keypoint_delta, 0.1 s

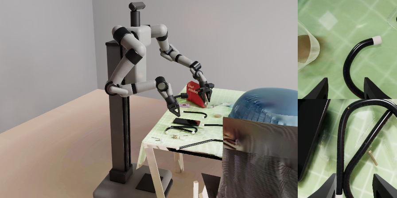R 181 710 1674, 48 88 0, -1 0 -100, 34. L 397 705 1892, 16 87 -46, -95 1 -31, 34. Base. Camera 813, 0 34 94, 100 0 0

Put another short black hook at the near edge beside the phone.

R509503511500501491497500500 L500500500496500499504501501 B500500500
